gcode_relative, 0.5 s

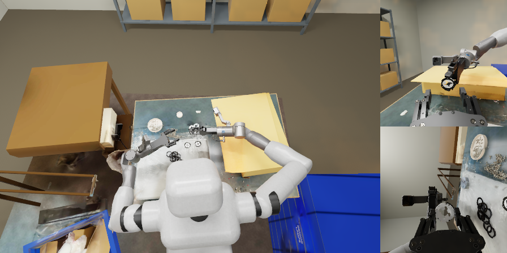R 438 -23 193, 19 96 -19, 11 -22 -97, 37. L 419 73 206, 30 -93 22, -95 -31 1, 55. Camera -84 20 1268, 46 -3 -89, -10 -99 -2

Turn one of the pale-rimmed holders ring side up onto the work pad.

T1 G91 G1 X-10.0 Y5.3 Z15.9 A8.2 B1.5 C-0.2 S26.0
T2 G91 G1 X-4.9 Y-25.7 Z8.1 A-3.3 B-3.9 C-5.9 S53.9
